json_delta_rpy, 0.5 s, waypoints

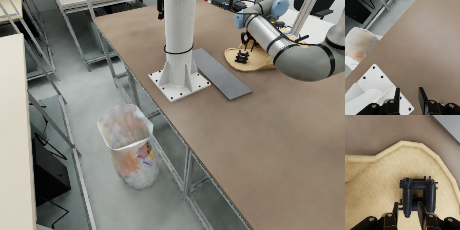R 440 -68 92, 0 0 -100, -58 82 0, 33. L 21 256 263, -28 -5 -96, 70 68 -24, 33. Camera -474 -682 634, 34 57 -75, 85 -52 -2

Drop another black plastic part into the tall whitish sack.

{"right": {"position": {"x": -2.0, "y": -1.1, "z": -29.8}, "rotation": {"roll": -0.4, "pitch": 0.2, "yaw": 0.3}}, "left": {"position": {"x": 0.0, "y": -0.1, "z": 0.0}, "rotation": {"roll": 0.0, "pitch": -0.1, "yaw": 0.0}}}
